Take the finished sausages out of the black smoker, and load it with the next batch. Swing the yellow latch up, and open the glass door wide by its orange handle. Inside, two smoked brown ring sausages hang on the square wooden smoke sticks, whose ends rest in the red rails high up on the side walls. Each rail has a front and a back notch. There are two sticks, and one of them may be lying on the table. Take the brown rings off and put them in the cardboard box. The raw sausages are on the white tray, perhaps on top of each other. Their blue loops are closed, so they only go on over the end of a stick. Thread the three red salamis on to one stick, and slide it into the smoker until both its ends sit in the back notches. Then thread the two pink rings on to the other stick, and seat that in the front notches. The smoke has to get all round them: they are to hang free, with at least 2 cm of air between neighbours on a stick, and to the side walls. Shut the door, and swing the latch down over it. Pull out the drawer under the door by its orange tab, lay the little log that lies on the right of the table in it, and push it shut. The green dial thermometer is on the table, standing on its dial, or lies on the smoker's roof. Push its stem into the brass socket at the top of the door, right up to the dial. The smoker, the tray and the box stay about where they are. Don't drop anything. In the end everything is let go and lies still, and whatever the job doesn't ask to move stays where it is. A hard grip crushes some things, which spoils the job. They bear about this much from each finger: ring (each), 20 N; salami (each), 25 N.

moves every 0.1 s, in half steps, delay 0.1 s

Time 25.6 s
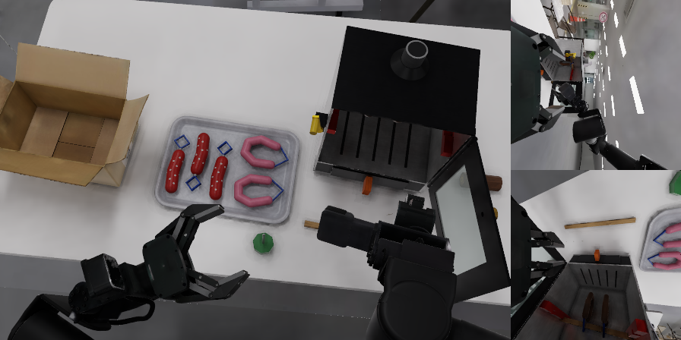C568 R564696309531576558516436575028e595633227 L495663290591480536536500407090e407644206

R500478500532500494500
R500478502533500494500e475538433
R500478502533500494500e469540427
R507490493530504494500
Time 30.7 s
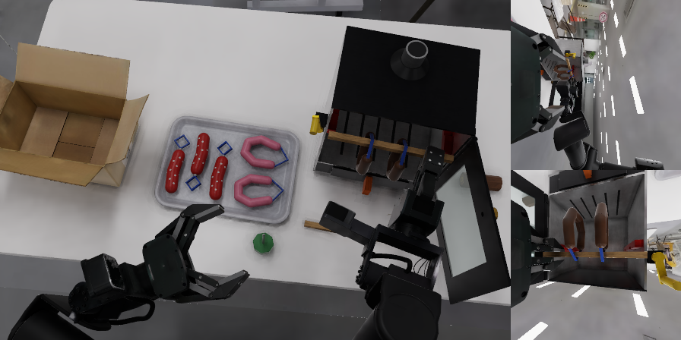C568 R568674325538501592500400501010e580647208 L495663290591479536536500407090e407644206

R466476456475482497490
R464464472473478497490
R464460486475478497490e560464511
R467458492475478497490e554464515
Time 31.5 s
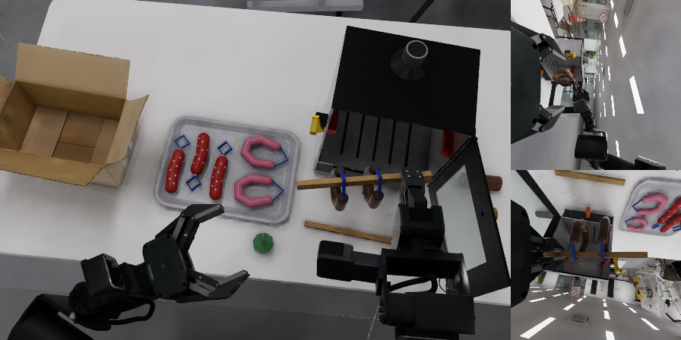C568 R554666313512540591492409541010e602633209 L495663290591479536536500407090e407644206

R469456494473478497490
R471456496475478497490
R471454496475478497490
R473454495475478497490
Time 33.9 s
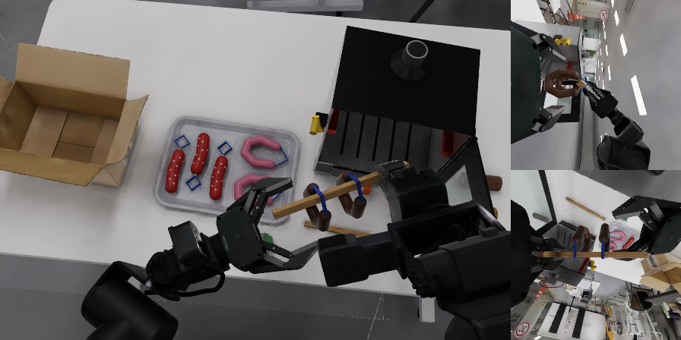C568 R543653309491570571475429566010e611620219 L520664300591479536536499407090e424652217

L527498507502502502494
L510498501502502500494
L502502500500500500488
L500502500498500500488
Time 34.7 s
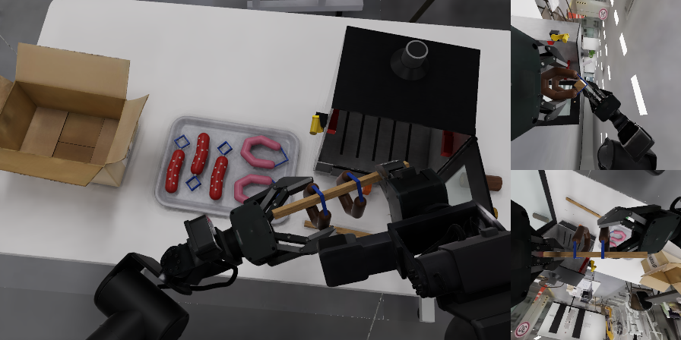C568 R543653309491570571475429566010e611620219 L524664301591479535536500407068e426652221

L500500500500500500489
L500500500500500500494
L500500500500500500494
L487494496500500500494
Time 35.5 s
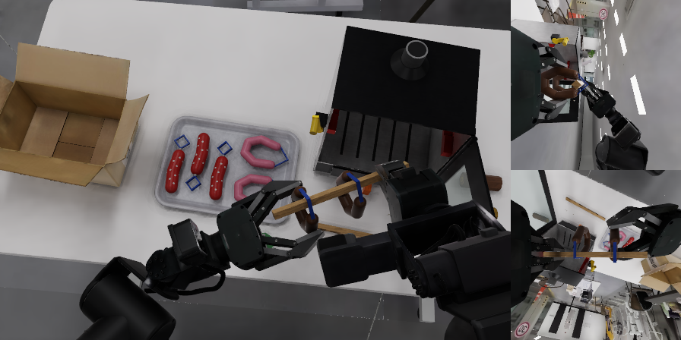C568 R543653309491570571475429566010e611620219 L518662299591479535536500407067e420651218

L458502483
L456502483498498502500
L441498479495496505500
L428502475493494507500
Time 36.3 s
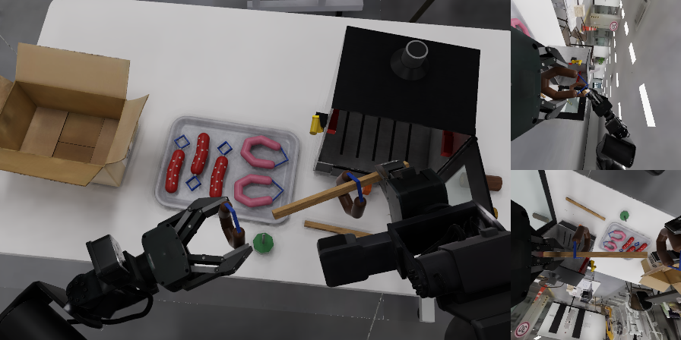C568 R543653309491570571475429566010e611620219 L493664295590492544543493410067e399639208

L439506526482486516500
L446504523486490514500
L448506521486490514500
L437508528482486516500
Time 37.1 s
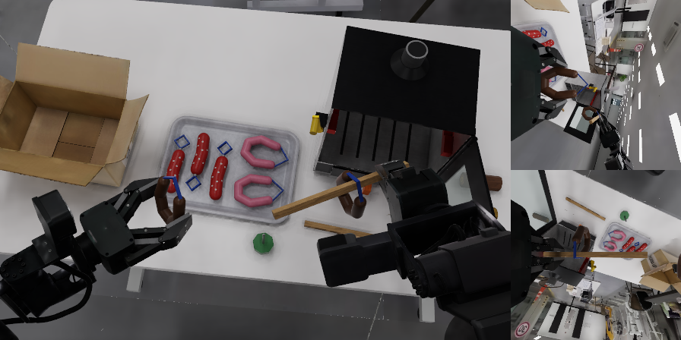C568 R543653309491570571475429566010e611620219 L470667305579523557561482423067e381623209

L446504523486490514500
L439508526482488516500
L447504525486490516500
L449502525486490516500
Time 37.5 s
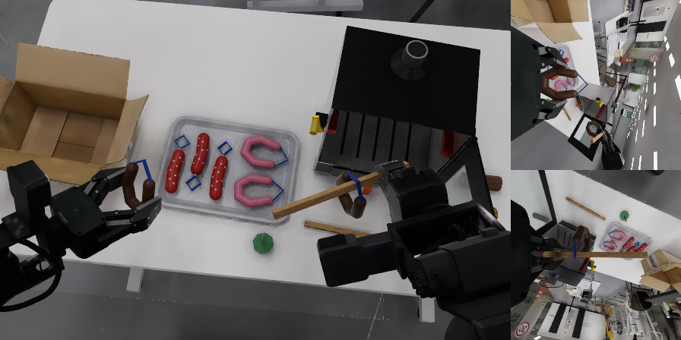C568 R543653309491570571475429566010e611620219 L458669310570538560570480431067e376614213

L441506528484488516500
L447502527488490514500
L445504527486490514500
L437506530482488516500
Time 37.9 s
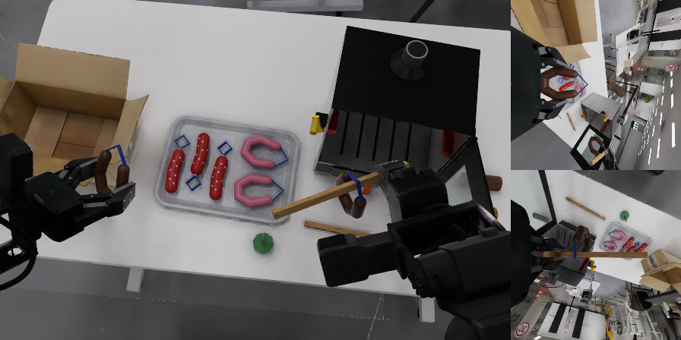C568 R543653309491570571475429566010e611620219 L447671315561552560577479439067e372607216

L443502529486490516500
L445502529486490516500
L437506530484486516500e495484527
L443500531488488514500e497488525
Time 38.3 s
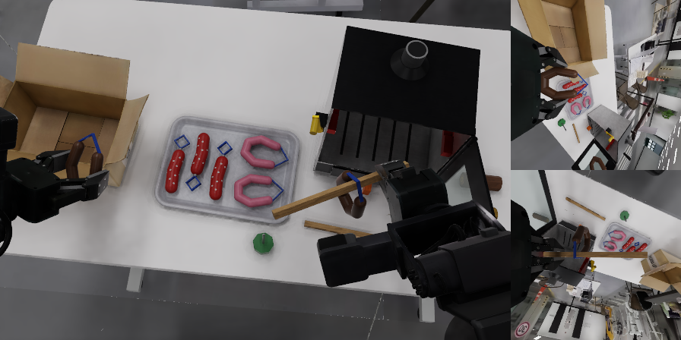C568 R543653309491570571475429566010e611620219 L435673320549566556584481449067e370602222

L444500533488488514500
L438502536484488516500
L445500531486490514500
L443500531486490516500
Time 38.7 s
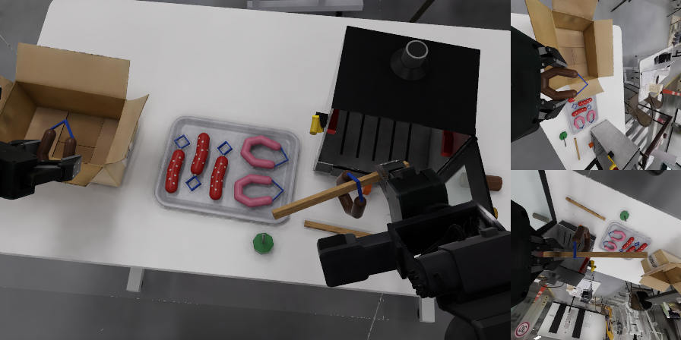C568 R543653309491570571475429566010e611620219 L423674325537577552590484459067e369597229

L437506532482488516500
L443502531486490516500
L437502530486488518500e524374594
L437506526484488518500e533396589
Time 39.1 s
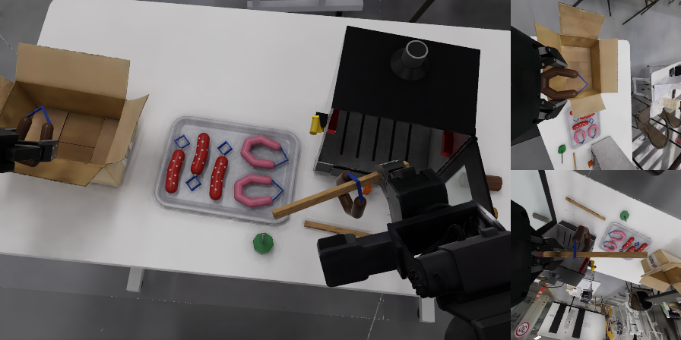C568 R543653309491570571475429566010e611620219 L413675331526585545594488469067e370583242

L436510522484492520500
L469510510491496509500
L475506509493496507500
L473506511491494507500
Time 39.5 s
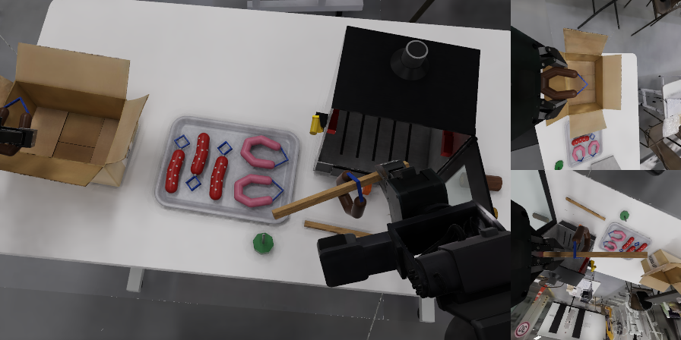C568 R543653309491570571475429566010e611620219 L403676335515591538597494476067e375570255

L474502515493496507500
L479502511495498507500
L483502508495496505500
L487500508495496505500
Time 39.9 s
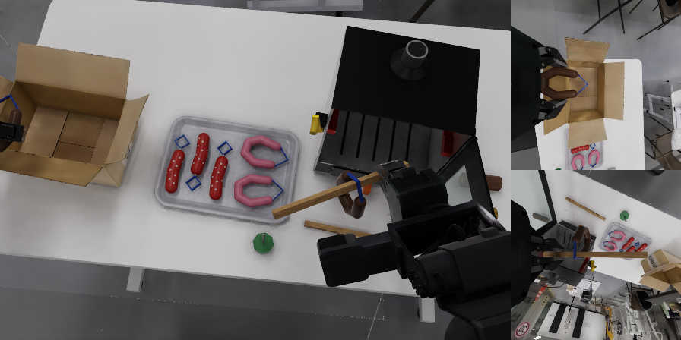C568 R543653309491570571475429566010e611620219 L398677337510594534598497479067e379567260

L487502508497498504500
L487502508497498504500
L487502506
L491500505498498502500
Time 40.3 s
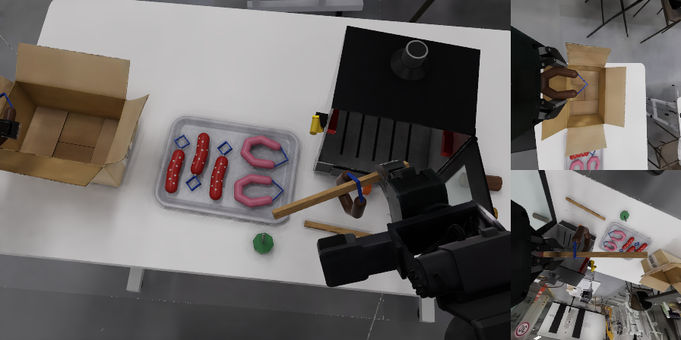C568 R543653309491570571475429566010e611620219 L396678338507595531598499481067e381566263

L496500502
hold
hold
hold
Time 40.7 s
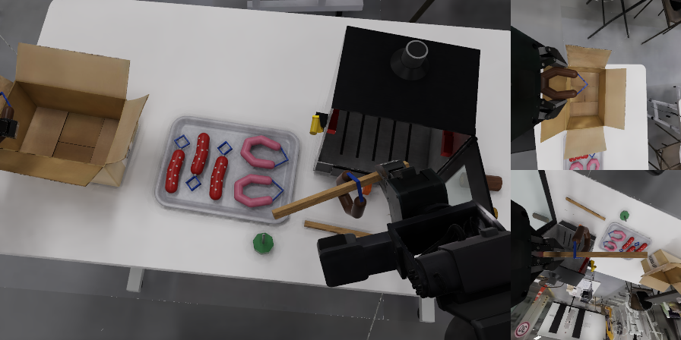C568 R543653309491570571475429566010e611620219 L395678338506595531598500482067e382567264

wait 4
L508526513
L515552524
L517566520
L514570516
L515570520
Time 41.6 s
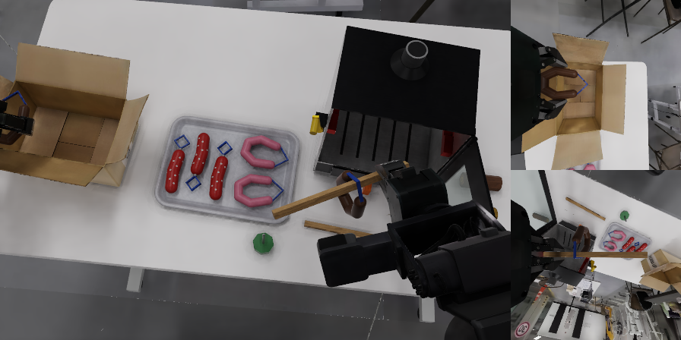C568 R543653309491570571475429566010e611620219 L397686344506595532598500482067e388571272

L515568520
L510570517
L506574515
L504572514
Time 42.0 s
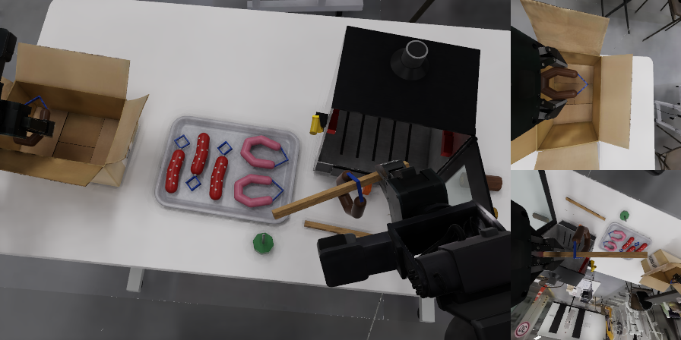C568 R543653309491570571475429566010e611620219 L400700349506595531598500482067e396581280

L504572516
L504574518
L504568514
L503560510
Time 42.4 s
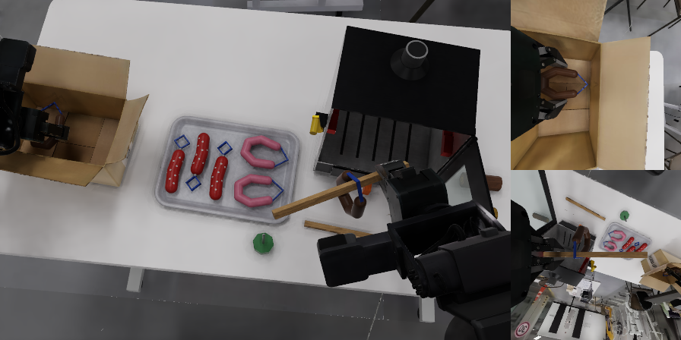C568 R543653309491570571475429566010e611620219 L401713353506595531598500482067e405594284

L501554508
L500534502498500500514
L500514496498500500512
L498502500500500500508
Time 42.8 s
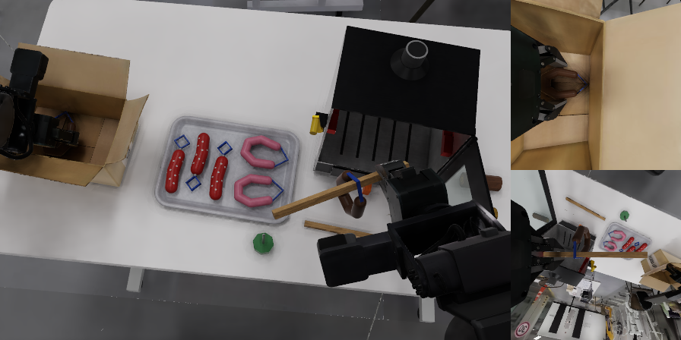C568 R543653309491570571475429566010e611620219 L401721355506595530598500482073e413606284

hold
hold
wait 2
L498456486
L495414472
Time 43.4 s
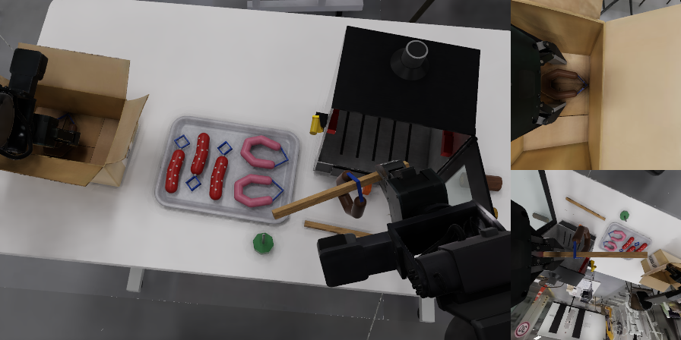C568 R543653309491570571475429566010e611620219 L401721354505595530598500482078e411603283

L493382479
L498380480
L497384476509504493506e409412435
L497388476517508488506e403434413
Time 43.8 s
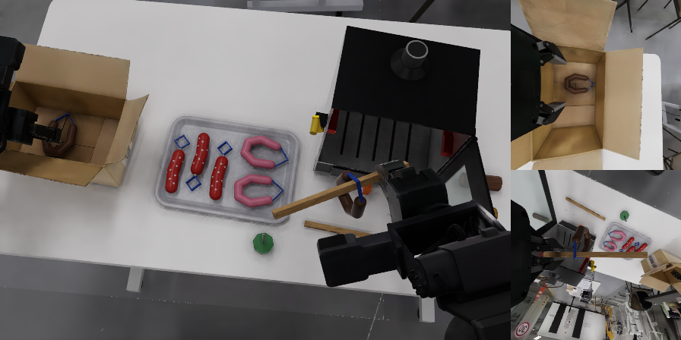C568 R543653309491570571475429566010e611620219 L400703348505595529598500482078e398583281

L521414473522510479509
L543436472525516477506
L556462465523516477500
L562476466524512479500
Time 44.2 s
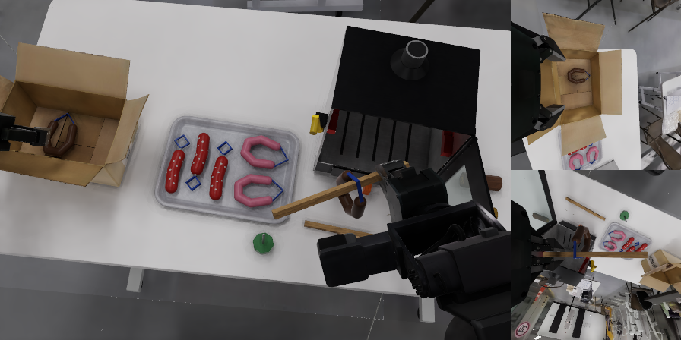C568 R543653309491570571475429566010e611620219 L403686341519589541595493471087e380575263

L551486473516510484500
L549488472514510486500
L557484471520512483500
L551490469516510484500
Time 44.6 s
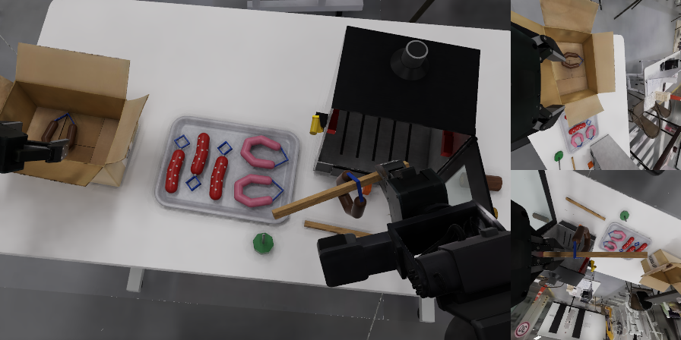C568 R543653309491570571475429566010e611620219 L416682335535578552590486459088e373580250

L550492468514510486500
L558486467518512484500
L550492466514510484500
L548496464514510486500
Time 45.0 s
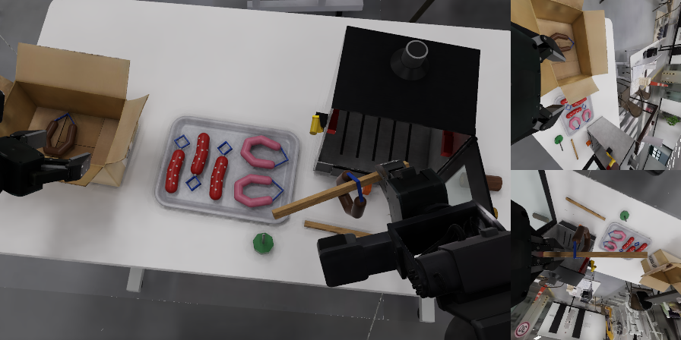C568 R543653309491570571475429566010e611620219 L427679329548566558585483450088e370584243

L558492463516514484500
L550500462510512487500
L550500462513512488500
L557496459516514486500
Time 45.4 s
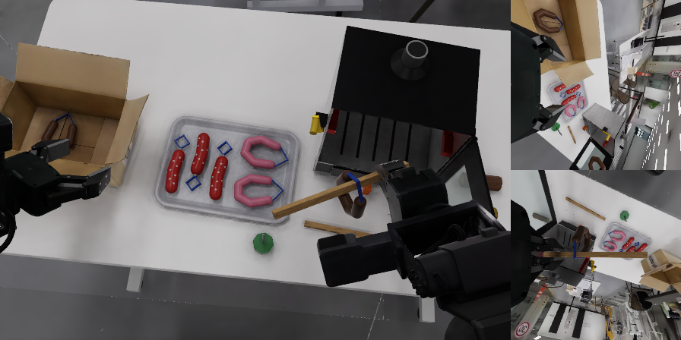C568 R543653309491570571475429566010e611620219 L437676325558555561579480442088e371585245

L549502460513512488500
L547504460513512488500
L555496459516514486500
L548502464511512489500
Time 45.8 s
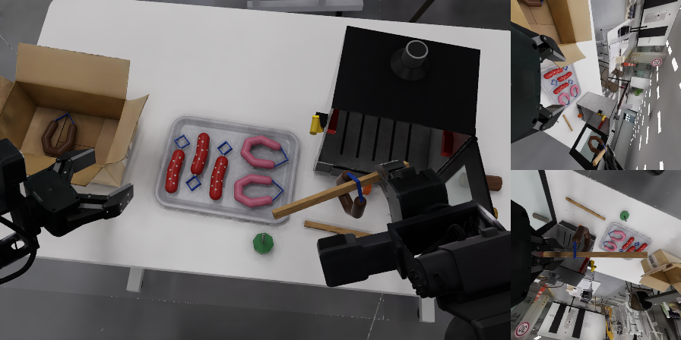C568 R543653309491570571475429566010e611620219 L447673318568540562572481433088e375587253

L548502464513512488500
L556492463518514486500
L548500464513514488500
L548500466512512486500
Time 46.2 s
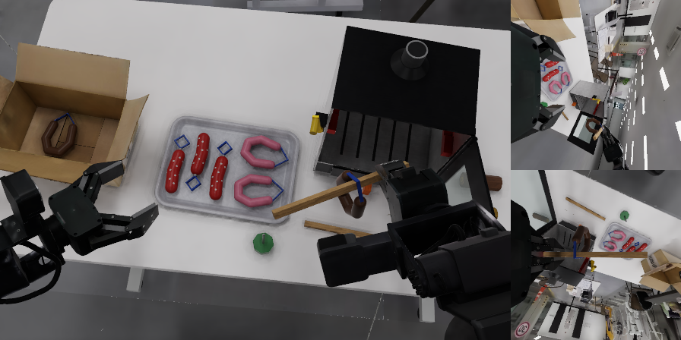C568 R543653309491570571475429566010e611620219 L460671311578523558562484423088e381594261

L556492465518514484500
L550496466513512488500
L548496468513510488500
L556490465518514484500
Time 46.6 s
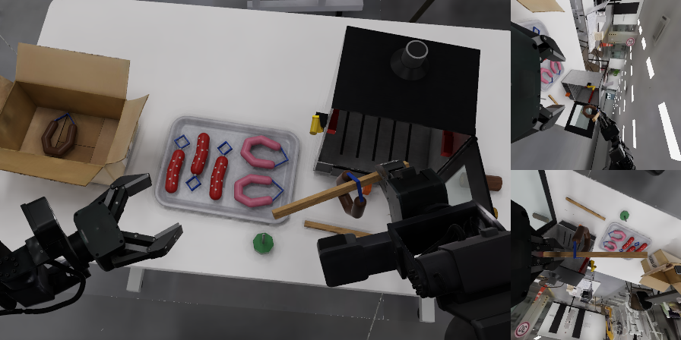C568 R543653309491570571475429566010e611620219 L470669304584509553554487417088e387603266

L549494470514512486500
L549494470514510486500
L552490467518512486500
L549492472514512486500e525546489
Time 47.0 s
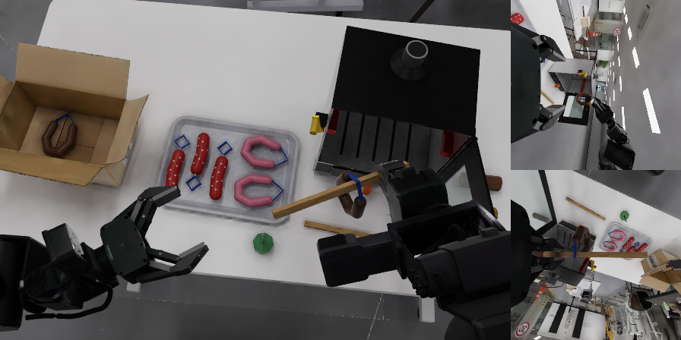C568 R543653309491570571475429566010e611620219 L481666298589493545545493411088e394612267

L537494477509508491500e514534486
L530494480507504493500
L526496485505504495500
L523496489503502496500
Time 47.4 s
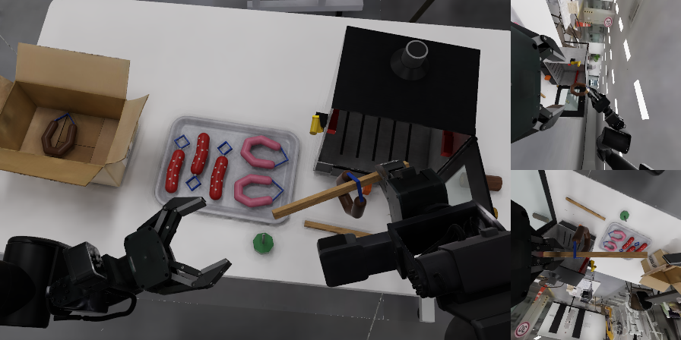C568 R543653309491570571475429566010e611620219 L489664293591484539539497408088e397618266

L517498490503502496500
L515498490
L513498492504502498500
L513496492
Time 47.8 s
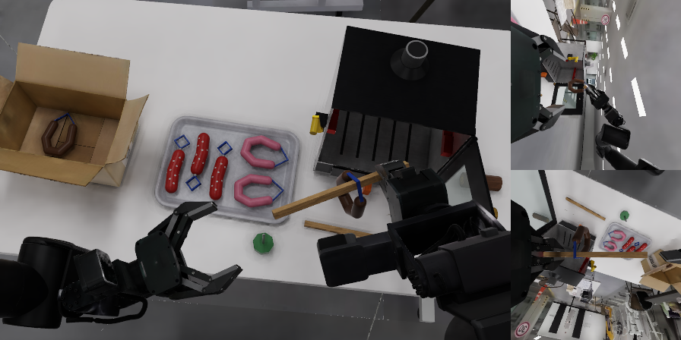C568 R543653309491570571475429566010e611620219 L492664291591481537538499407088e399621266

L511498493502502498500e499510490
L511498493e499510488
L504500498
hold
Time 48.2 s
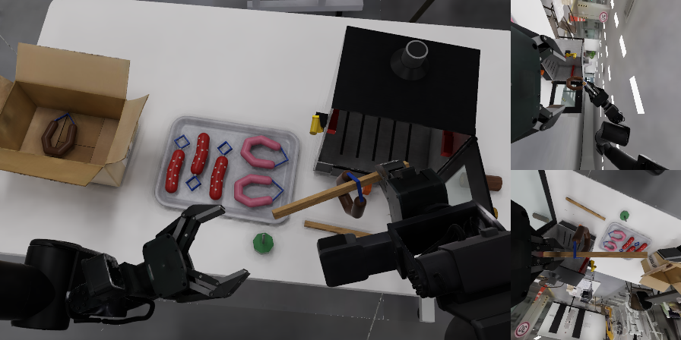C568 R543653309491570571475429566010e611620219 L495663290591480536536500407088e400622265

hold
hold
L527500509
L555500521
L561496523
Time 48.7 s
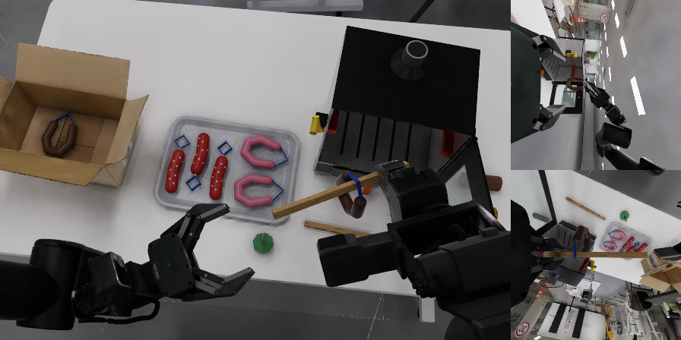C568 R543653309491570571475429566010e611620219 L498664291591480536537499407088e402623265

L560496525
L564498526
L559496523
L559498523504502500500
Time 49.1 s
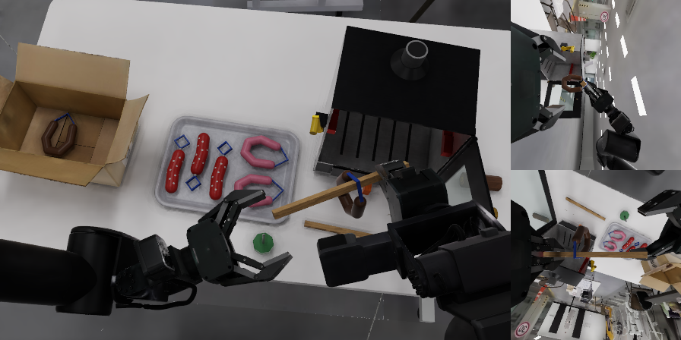C568 R543653309491570571475429566010e611620219 L511664296591480536537499407088e410625269

L564500526
L560498525
L561498523
L566498526
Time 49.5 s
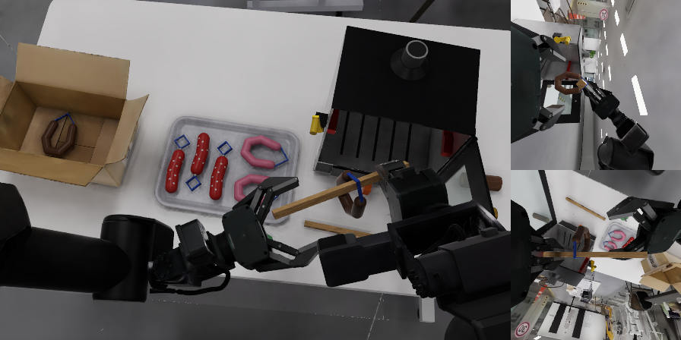C568 R543653309491570571475429566010e611620219 L523664301591480535536500407088e419627272

L555496521
L545496519
L543500519
L528498511500500500494
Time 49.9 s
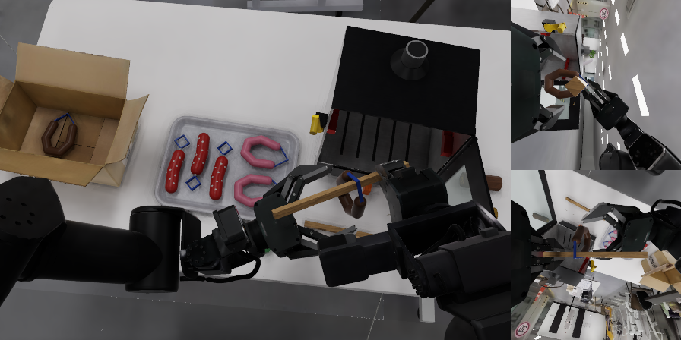C568 R543653309491570571475429566010e611620219 L533664305591480535536500407088e427629274

L508498503500500500494
L500500500500500500488
L500500500500500500488
L500500500500500500488
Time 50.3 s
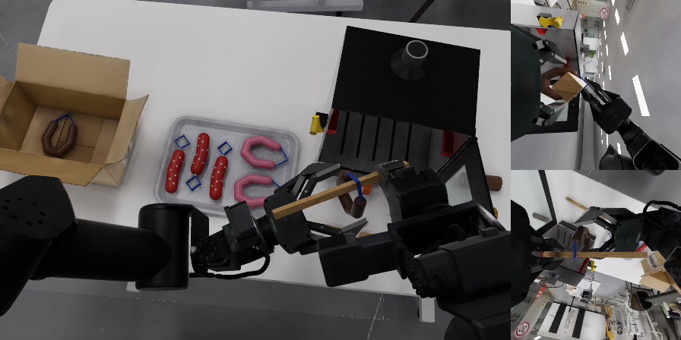C568 R543653309491570571475429566010e611620219 L536664306591480535536500407080e430630274

L500500500500500500488
L500500500500500500488
L500500500500500500488
L500500500500500500489
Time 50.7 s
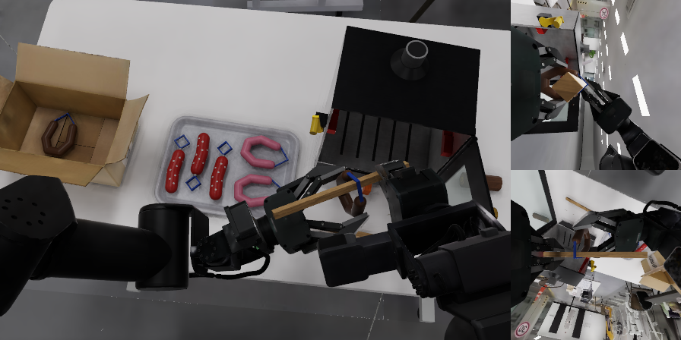C568 R543653309491570571475429566010e611620219 L536664306591480535536500407067e430630274

L500500500500500500494
L500500500500500500494
L490494497500500500494
L479488493500500500504
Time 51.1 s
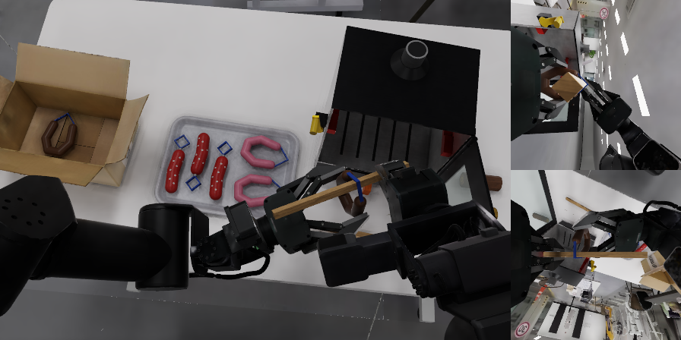C568 R543653309491570571475429566010e611620219 L535664306591479535536500407067e429629274

L456490483
L439496477
L431502476
L458500485
